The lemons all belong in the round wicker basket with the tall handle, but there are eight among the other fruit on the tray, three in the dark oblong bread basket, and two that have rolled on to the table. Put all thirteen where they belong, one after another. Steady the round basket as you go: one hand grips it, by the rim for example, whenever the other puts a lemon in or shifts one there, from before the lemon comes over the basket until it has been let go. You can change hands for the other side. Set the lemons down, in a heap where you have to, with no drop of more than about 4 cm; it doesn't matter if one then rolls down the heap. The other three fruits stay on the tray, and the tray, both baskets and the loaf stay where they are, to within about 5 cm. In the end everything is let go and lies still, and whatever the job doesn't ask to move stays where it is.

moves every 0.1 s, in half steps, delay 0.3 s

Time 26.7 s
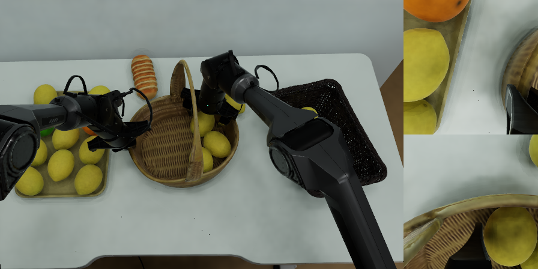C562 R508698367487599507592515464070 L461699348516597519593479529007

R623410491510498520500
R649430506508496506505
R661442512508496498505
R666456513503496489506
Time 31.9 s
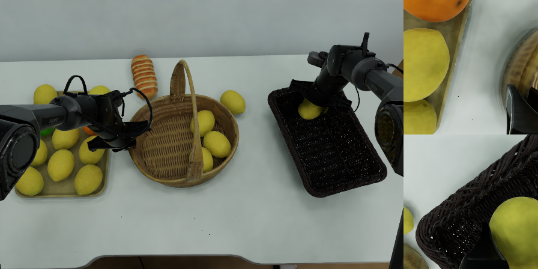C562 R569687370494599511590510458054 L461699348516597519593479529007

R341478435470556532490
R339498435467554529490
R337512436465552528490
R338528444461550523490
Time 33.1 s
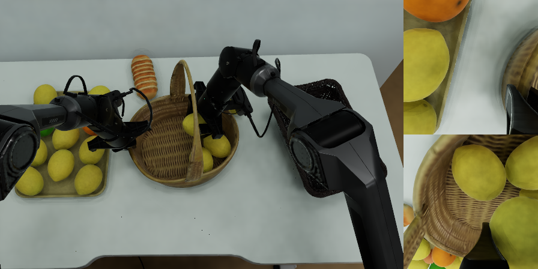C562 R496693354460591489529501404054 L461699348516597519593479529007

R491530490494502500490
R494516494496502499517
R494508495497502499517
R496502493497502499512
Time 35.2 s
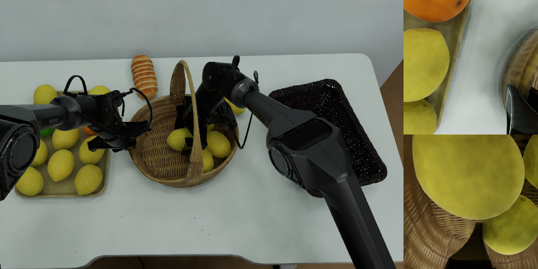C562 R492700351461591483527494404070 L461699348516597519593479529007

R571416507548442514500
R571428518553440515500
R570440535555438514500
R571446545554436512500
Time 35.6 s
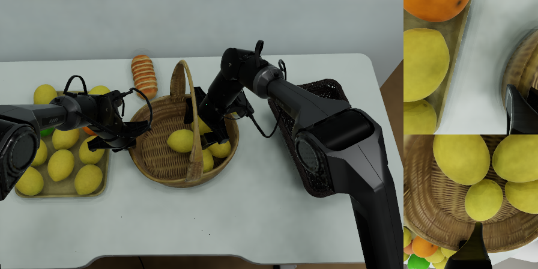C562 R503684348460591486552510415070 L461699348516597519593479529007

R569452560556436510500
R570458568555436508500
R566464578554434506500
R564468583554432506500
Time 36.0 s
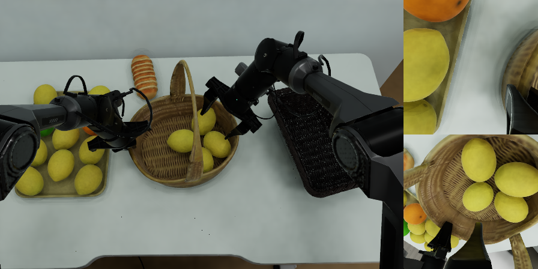C562 R515676353456590495576533444070 L461699348516597519593479529007

R559476586554430504507
R557490581552428500507
R551504574550426499505
R547510569549426497500
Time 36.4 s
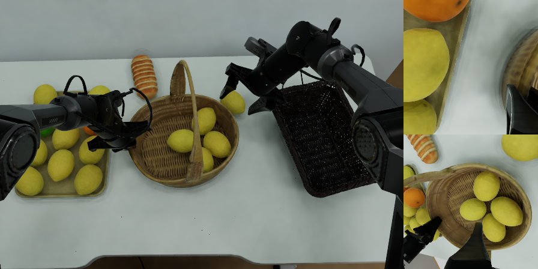C562 R526672366453588503587547486073 L461699348516597519593479529007

R539524563549426495500
R531536559547424496500
R514558550543432497500
R499578542537440497500
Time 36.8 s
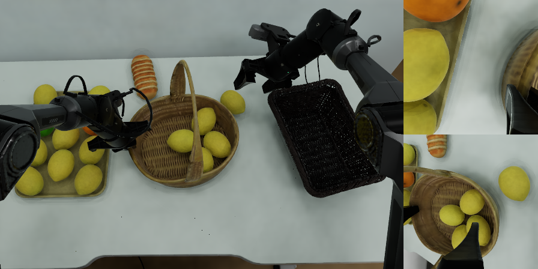C562 R534674377452588505584543533077 L461699348516597519593479529007

R486572530525462499500
R480558523517478501500
R481526519511492503500
R486502521511498503500
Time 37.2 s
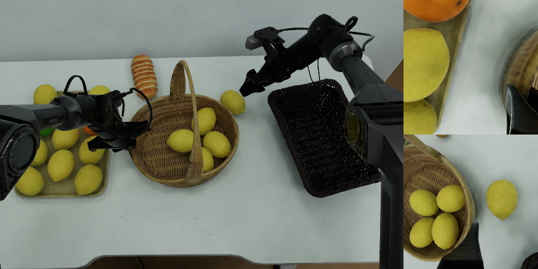C562 R535687382452588503567534566077 L461699348516597519593479529007

R492490521511500503500
R496488522511502501500
R496490522511502501500
R496490520509502501500
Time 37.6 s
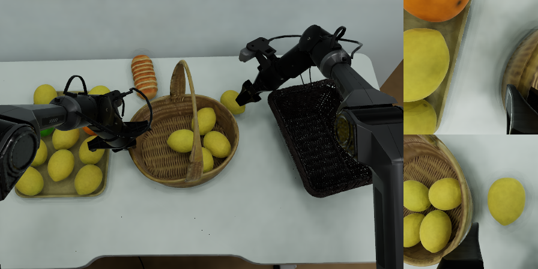C562 R533691382452588501564534569077 L461699348516597519593479529007

R497490516509500501500
R497492509
R497496505
hold
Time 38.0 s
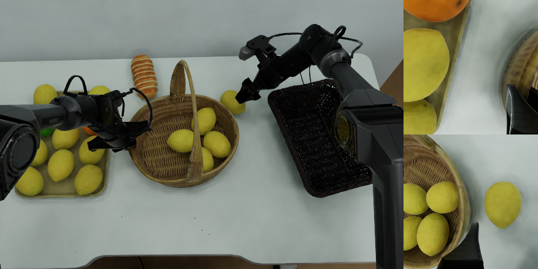C562 R533690384451587505564532570077 L461699348516597519593479529007

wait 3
R492514502
R483528505
R471558507
R463586508
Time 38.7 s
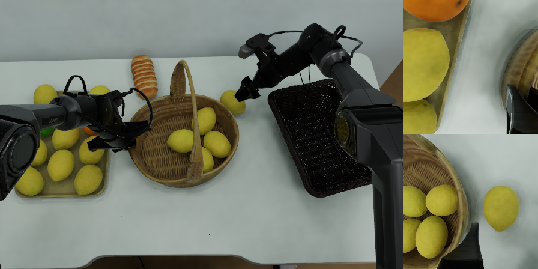C562 R533690385451587506564531571077 L461699348516597519593479529007

R464590505
R470580503
R479556500
R489540504
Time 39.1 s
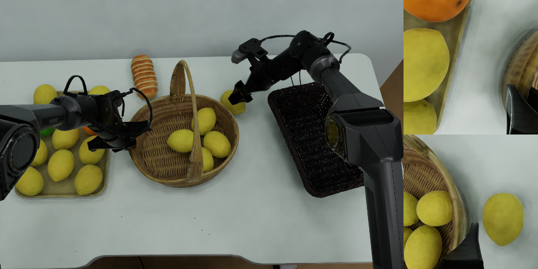C562 R527700386451587506563530572077 L461699348516597519593479529007

R497524503498504501462
R499516503498504501462
R500510500498504501475
R502510499498504501483
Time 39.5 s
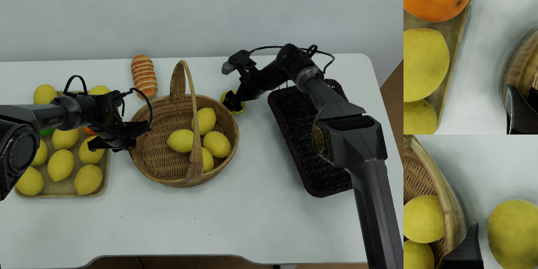C562 R524707386451587506563530572064 L461699348516597519593479529007

R501510497496502499484
R501510496496502499484
R502510493
R502508493
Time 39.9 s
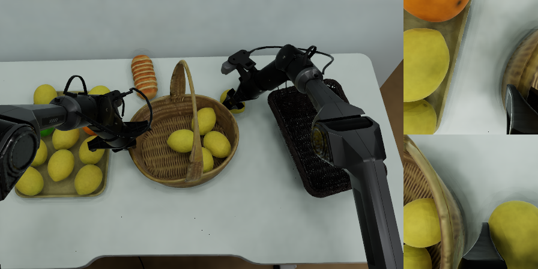C562 R524707387451587507563530571056 L461699348516597519593479529007

R501508491
R501508491
R502508493
R502508493
R502508493
R503508495
R503506495
R501506496
R501506496
R501506496
R501504496
R501504496
R501504497
R501504497
R501504497
R501504497
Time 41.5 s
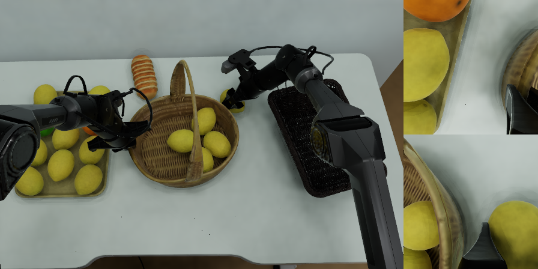C562 R524707387451587507564531570056 L461699348516597519593479529007

R499504498
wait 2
R504484499
R508466500
R517420495495502504490
R523374493494506506490
R510348478486516515490
R494336468480524523490
R457372436468530531490
R429408409457534537490
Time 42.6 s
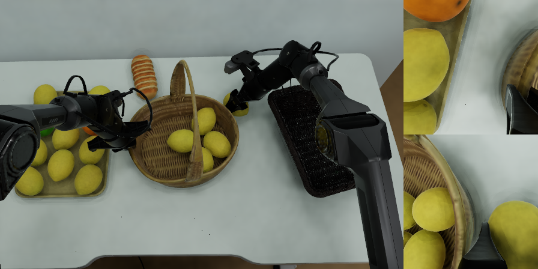C562 R527699381451587499565538566056 L461699348516597519593479529007

R404442394455532535490
R386456391457528530490
R370462400465524523490
R366462408472520517490
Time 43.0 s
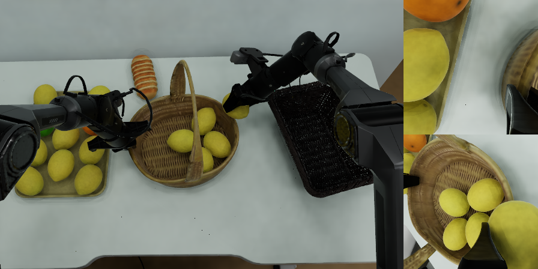C562 R520688364438577485567562540056 L461699348516597519593479529007

R367476423482516502490
R370492432486510490490
R394516464497504476490
R419536488502500468490
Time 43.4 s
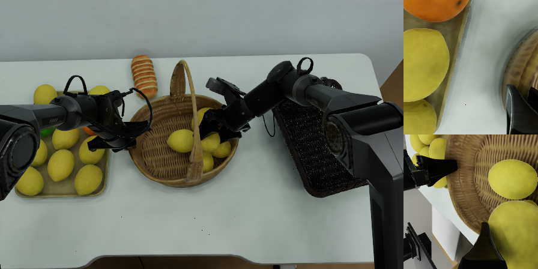C562 R500689342432568472566573517056 L461699348516597519593479529007

R450542514507498468490
R468536531511500474490
R478522530512500486490
R481510527510500493490
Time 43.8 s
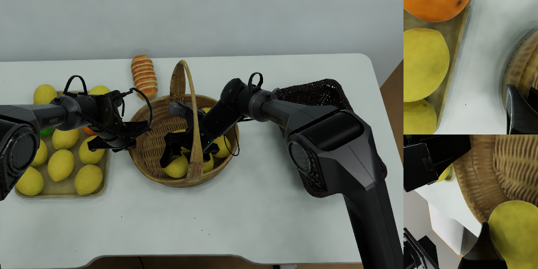C562 R486697333446577466578561515056 L461699348516597519593479529007

R485500526510502499514
R489494524509502501515
R493490523508502504511
R500494525507504502500
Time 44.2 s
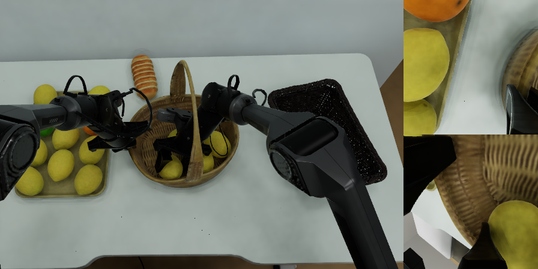C562 R483702333453582466582554517063 L461699348516597519593479529007

R501494525507504502500
R501494525507504502500
R501494525507504502500
R500494521507502502500
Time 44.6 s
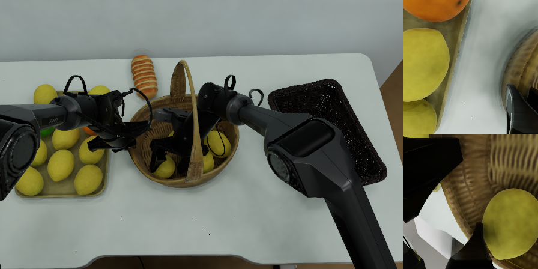C562 R483702333453582466582554518068 L461699348516597519593479529007

R500496515
R499496511
R498496507
R497496505
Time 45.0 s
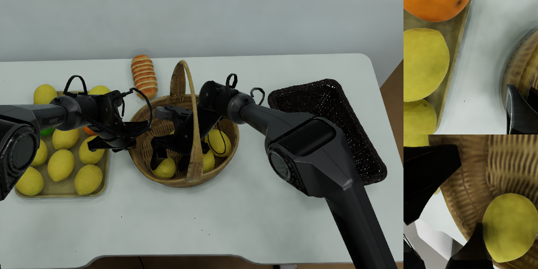C562 R483701335453582468582554517068 L461699348516597519593479529007

R499498503
hold
hold
hold
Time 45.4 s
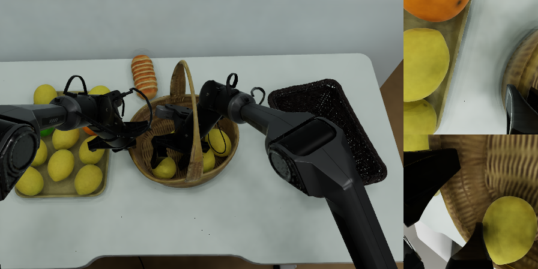C562 R483701336452582468582554518068 L461699348516597519593479529007

hold
R504480499497502505500
R508464500497504511500
R526430502496508520500
R533396504493512530500
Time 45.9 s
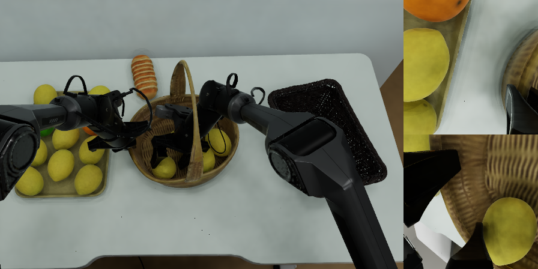C562 R483701336452582469582554519068 L461699348516597519593479529007

R547396517498512526496
R560410523502512520500
R585442538514506498479
R604464551524502476481
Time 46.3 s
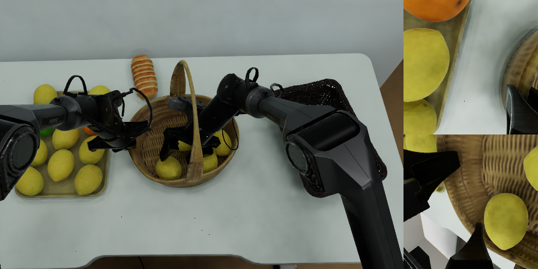C562 R491692340443577473577562514068 L461699348516597519593479529007

R613458565532496456479
R617448572538496446488
R605446574541496443492
R594450571541496445500
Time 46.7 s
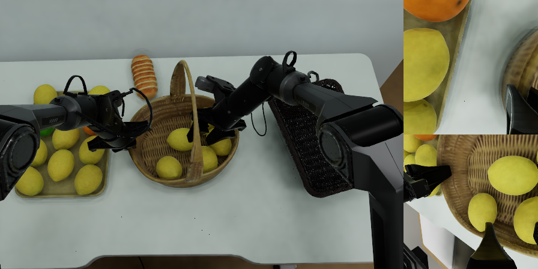C562 R508686348450585483582553520042 L461699348516597519593479529007

R563494554532496456500
R537532537525498467500
R505548517515498483500
R490558501506500492500
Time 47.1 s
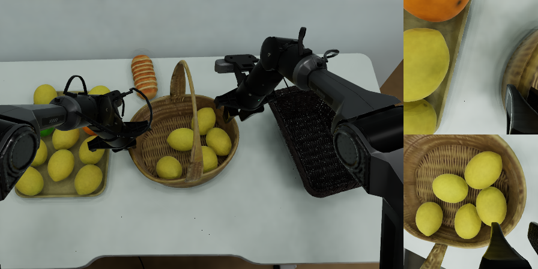C562 R527681362482598504593516533034 L461699348516597519593479529007

R487538492
R486518490
R489502491
R487496492
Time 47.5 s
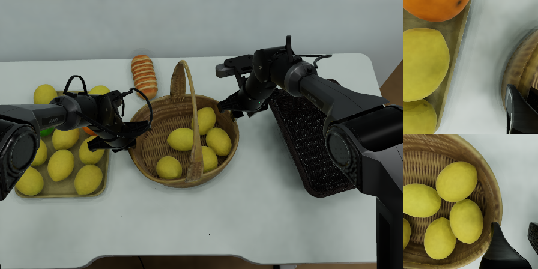C562 R528689364488599509593508536034 L461699348516597519593479529007

R486496490
R488498489
R491498490
R493496492
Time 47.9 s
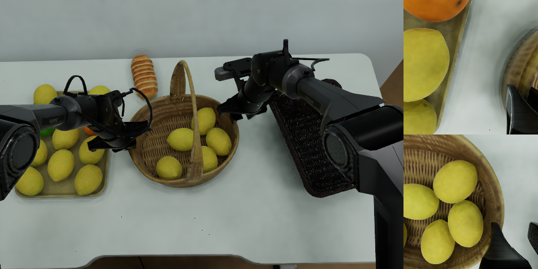C562 R527689364488599509593508535034 L461699348516597519593479529007

R494496495
R497496499
R499496498
R500496500
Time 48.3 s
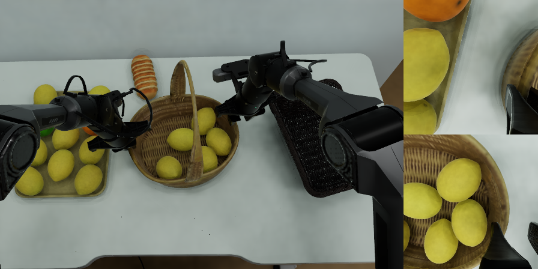C562 R526690363488599509593509535034 L461699348516597519593479529007

R500496500
hold
hold
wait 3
R496512508500494500500
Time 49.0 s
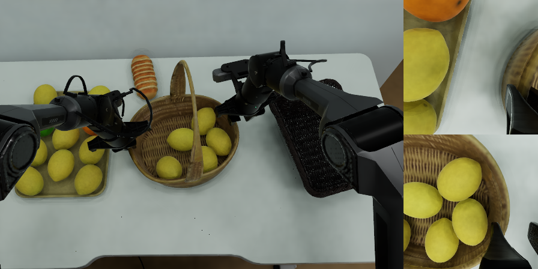C562 R526689362488599509593509535034 L461699348516597519593479529007

R493528513500488500500
R493548511499488498500
R494564506499490498500
R495558506501494497500
R494546508
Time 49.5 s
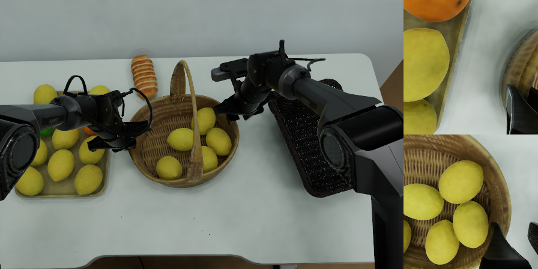C562 R525691363487599508592509538034 L461699348516597519593479529007

R494528508504496501471
R496520508504496501471
R497516505503498501484
R499514504
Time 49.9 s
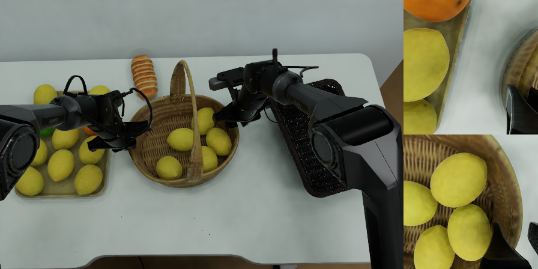C562 R525698363488599507592508539021 L461699348516597519593479529007

R501514504
R501514504503494497500
R501514504503494497491
R501514504501494497491
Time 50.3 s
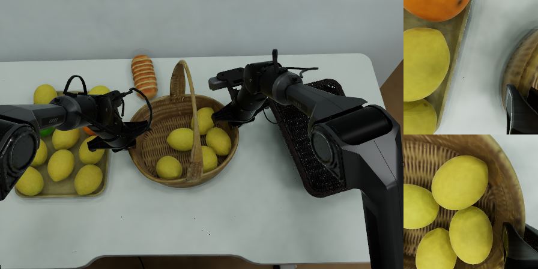C562 R524698363486599507592510538009 L461699348516597519593479529007

R501512504
R501512504
R501512502
R501512502
R503510501
R503510501
R503512501 L500500500500500500523
R503510501 L497500499500500500523
R504510501 L493480498500502500514
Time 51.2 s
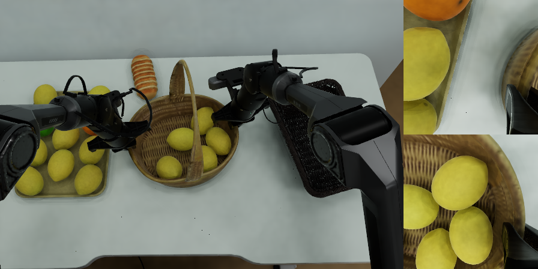C562 R524698364486599507592510538009 L460699348516597519593479530007

R505510496 L489460499
R505510496 L478420490498518507500
R505510496 L468386485495534512500
R505510494 L452382467491558524506
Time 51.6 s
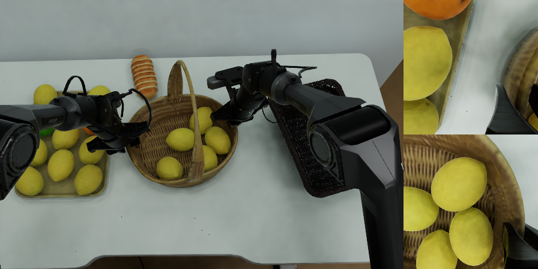C562 R524698365486599508591510539008 L459697347516597517593479529029

R506510494 L438390457488574529506
R506510494 L422426439484582535539
R506510494 L414454426478584536537
R506510494 L424504438479572532532
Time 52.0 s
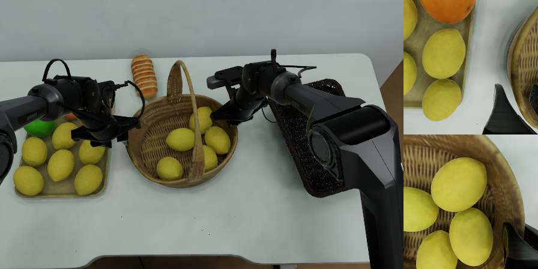C562 R523698365486599509591510540008 L451681341508599506600492499041

R506510494 L438546448479562527513
R506510494 L462560472486538517505
R506510494 L480564490492522509500
R506510494 L495540504501508502500
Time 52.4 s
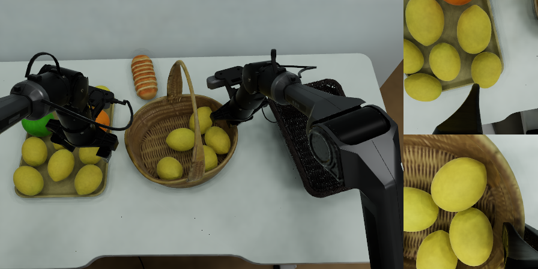C562 R523698365486599509591510540008 L441680331493600494593504463079

R506510494 L501518510
R506510494 L501504510
R506510494 L500500508
R506510494 L500500508
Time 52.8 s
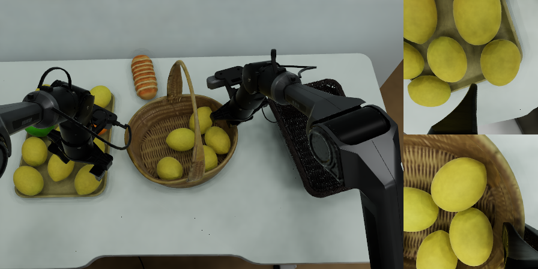C562 R523698365486599509591510540008 L438688329489599490589506455079

R506510494 L500500506
R506510494 L499500504
R506510494 L499500504
R506510494
R506510494
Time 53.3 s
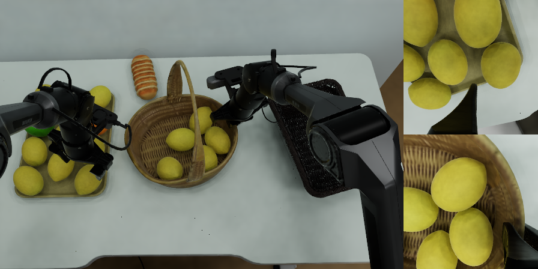C562 R523698365486599509591510540008 L438689329489599490589506455079

R506510494
R506510494
R506510494 L498516501
R506510494 L496530499500496500500
R506510494 L492560496
R506510494 L490582495501494502500
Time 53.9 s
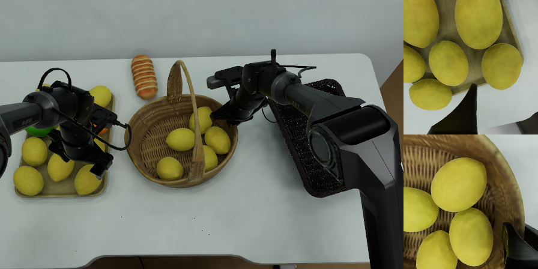C562 R523698365486599509591510540008 L438690330489599491589506455079

R506510494 L492582496
R506510494 L495570497
R506510494 L496550499
R506510494 L497536499
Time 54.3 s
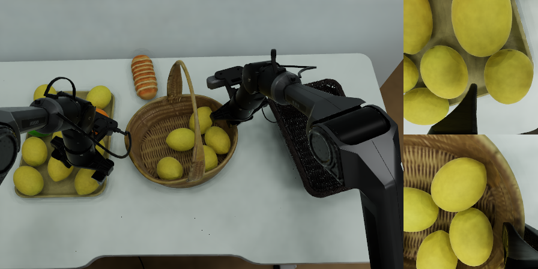C562 R523698365486599509591510540008 L437700329488599491590507456079

R506510494 L497522499500498500461
R506510494 L499512498500498500461
R506510494 L499506498500498500474
R506510494 L499504498500498500484
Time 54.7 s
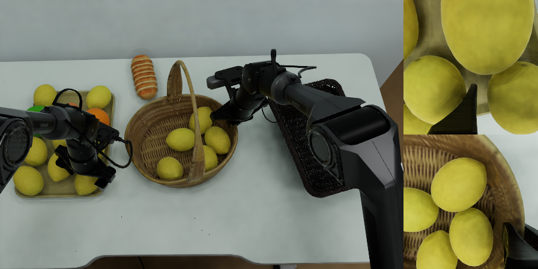C562 R523698365486599509591510540008 L436707329488599491590507456066

R506510494 L499504498500498500485
R506510494 L499504498500498500485
R506510494 L499504498
R506510494 L499504498
R506510494
R506510494
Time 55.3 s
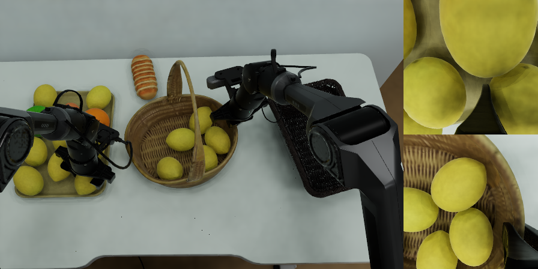C562 R523698365486599509591510540008 L436707329488599492590507457055

R506510494 L502484499
R506510492 L503466501500502500490
R506510494 L512428505499514498490
R506510494 L523394514499526496490
R506510494 L548378527498552494490
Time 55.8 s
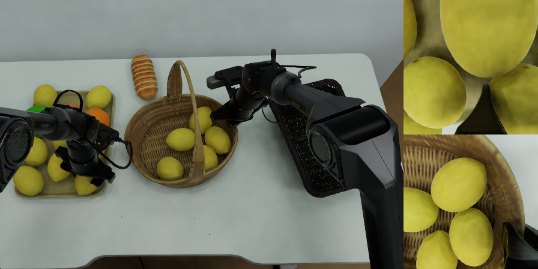C562 R523698365486599509591510540008 L436707329488599492590507457055

R506510494 L576378543500572492490
R506510494 L606396557499582490490
R506510494 L623412564499584490490
R508510491 L633440563496584489490
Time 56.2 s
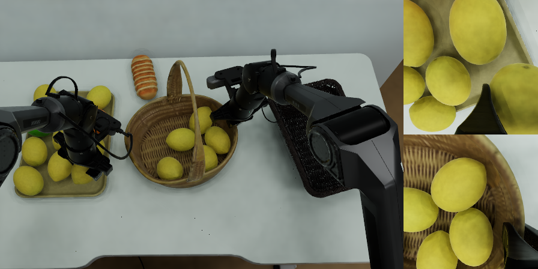C562 R523698365486599509591510540008 L443690335489599495575505434055

R506510492 L637470555494586489490
R506510494 L618516536493584490490
R508510491 L599548521493580490490
R506510492 L565576507495560491490
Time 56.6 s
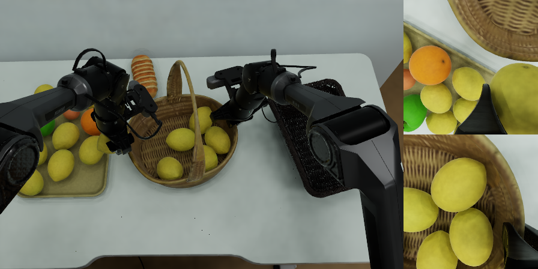C562 R523698365486599509591510540008 L460682346493600500543503410055

R506510492 L545590505497542490490
R508510491 L529576506501524491490
R508510493 L520560502500514494490
R508510493 L512540498499506496490
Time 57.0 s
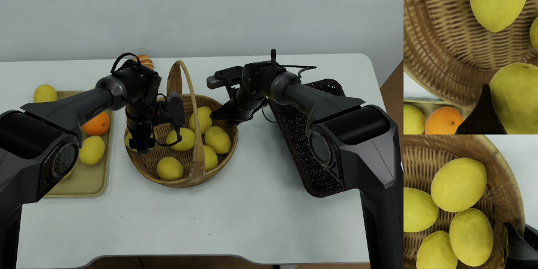C562 R523698365486599509591510540008 L471695348496600497508498400055

R508510491 L506528494
R506510492 L503516491497502499516
R508510491 L501510489496502499516
R508510491 L501504489496502499512
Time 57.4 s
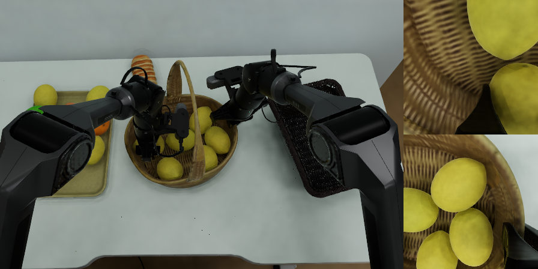C562 R523698365486599509591510540008 L473704350499600500503500400057

R508510491 L503498495
R508510491 L505494496
R508510491 L505492496
R508510491 L503494497
